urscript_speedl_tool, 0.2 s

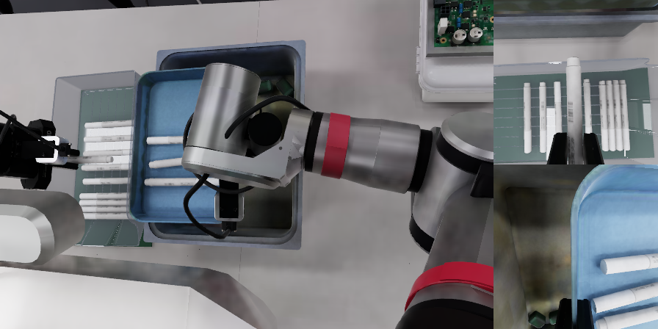R -210 701 120, -23 97 0, -97 -23 2, 2. L -523 700 130, 42 91 -1, -3 1 -100, 13. Camera 856, -26 96 15, 97 26 0

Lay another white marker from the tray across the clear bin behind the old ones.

speedl(in_tool([0.000, 0.000, 0.000, 0.00, 0.00, 0.00]), a=5) # right
rq_move(255) # right
speedl(in_tool([-0.146, 0.018, 0.211, 0.00, 0.01, -0.02]), a=5) # left
rq_move(238) # left
